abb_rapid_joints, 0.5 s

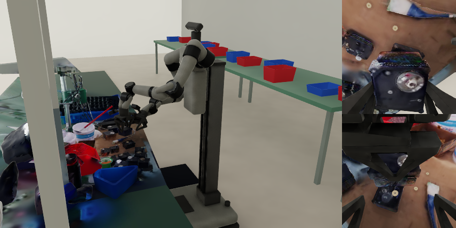R joints 27 22 -29 -128 -8 28 -8, 454 29 101, 74 52 -42, 57 -82 0, 89. L joints -35 15 -53 -91 -31 89 -69, 503 70 113, 0 1 -100, -82 -58 0, 55. Torso joints 695. Base. Camera 816 1724 814, -32 -88 -34, -94 34 0
T_ROB_R: MoveAbsJ [27.3,21.5,-28.5,-127.6,-7.8,28.0,-7.5], vmax, fine, tool0;
T_ROB_R: g_MoveTo 88.9;
T_ROB_L: MoveAbsJ [-35.2,15.3,-53.1,-91.1,-30.8,88.5,-69.0], vmax, fine, tool0;
T_ROB_L: g_MoveTo 54.7;
Set_torso [695.0];
Set_base [0.0,0.0,0.0];

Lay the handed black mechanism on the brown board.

T_ROB_R: MoveAbsJ [24.2,17.2,-30.0,-122.7,-8.8,28.5,-7.4], vmax, fine, tool0;
T_ROB_R: g_MoveTo 90.0;
T_ROB_L: g_MoveTo 14.1;
Set_base [-0.1,0.1,0.0];
